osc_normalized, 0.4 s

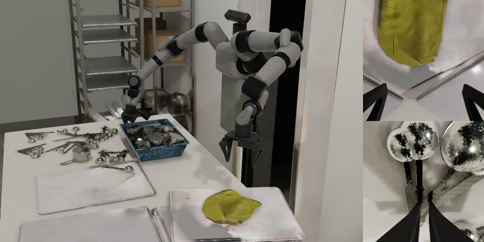R 401 -421 16, 13 -8 -99, 52 85 0, 9. L 249 554 228, 6 6 -100, -62 79 0, 89. Camera 873 1698 840, -32 -88 -34, -94 34 0

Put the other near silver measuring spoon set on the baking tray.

[-0.081, 0.014, -0.007, 0.082, 0.111, -0.127, -0.85, 0.000, 0.000, 0.000, 0.000, 0.000, 0.000, -1.00]
